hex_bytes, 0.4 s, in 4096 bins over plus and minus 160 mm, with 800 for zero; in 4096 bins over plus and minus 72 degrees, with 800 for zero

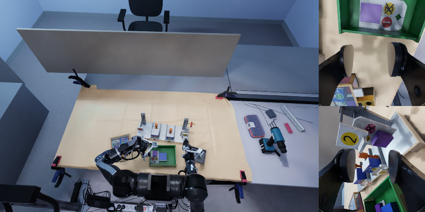R 193 1119 450, 0 27 96, 41 88 -25, 46. L -68 1170 414, 33 94 6, 13 2 -99, 49. Camera 1255, 1 83 55, 100 -1 0

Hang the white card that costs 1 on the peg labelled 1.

8008038007FF8018017A38CB8019727B778787371B
